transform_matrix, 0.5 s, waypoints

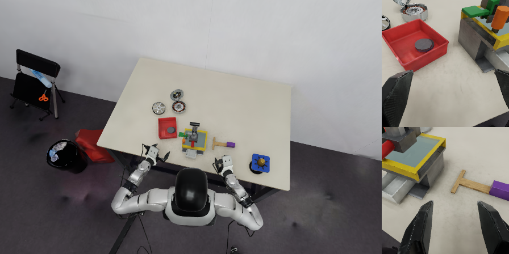R 263 -146 111, 89 30 -34, 32 -95 0, 49. L 293 175 110, 82 -46 -34, -49 -87 0, 82. Camera -149 8 1193, 48 1 -88, 6 -100 2
right matrix: 0.318 0.319 0.893 0.263 0.107 -0.948 0.301 -0.146 0.942 0.000 -0.335 0.111; gripper: 0.049
left matrix: 0.292 -0.491 0.821 0.293 -0.169 -0.871 -0.461 0.175 0.941 -0.004 -0.338 0.110; gripper: 0.082

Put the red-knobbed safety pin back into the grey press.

done
